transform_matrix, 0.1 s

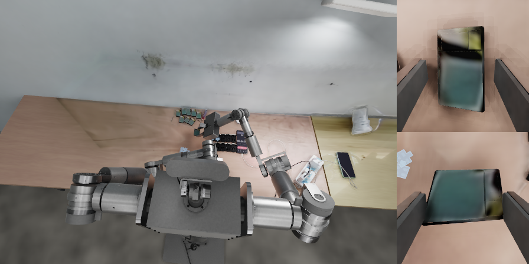R 502 26 91, 2 64 -77, 100 -4 0, 48. L 322 -84 20, 2 -19 -98, -100 -6 -1, 43. Camera -125 -10 1236, 48 3 -88, 9 -100 1
right matrix: 0.029 0.999 0.022 0.502 0.766 -0.036 0.641 0.026 0.642 -0.002 -0.767 0.091; gripper: 0.048
left matrix: 0.054 -0.998 0.016 0.322 -0.981 -0.056 -0.186 -0.084 0.186 -0.006 -0.982 0.020; gripper: 0.043

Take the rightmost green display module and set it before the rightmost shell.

right matrix: 0.030 0.999 0.023 0.502 0.766 -0.038 0.641 0.026 0.642 -0.002 -0.767 0.091; gripper: 0.037
left matrix: 0.054 -0.998 0.015 0.322 -0.981 -0.056 -0.185 -0.080 0.186 -0.005 -0.983 0.034
